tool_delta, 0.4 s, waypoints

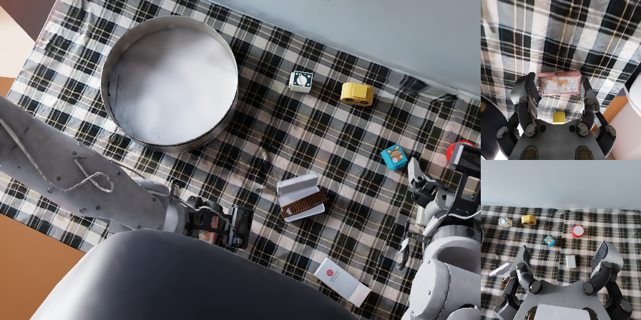R 336 817 136, 25 58 78, 95 0 -31, 121. L -66 988 46, 34 94 -5, -16 0 -99, 80. Camera 999, 0 98 19, 100 0 0

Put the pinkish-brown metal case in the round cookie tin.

L506501481500500500493
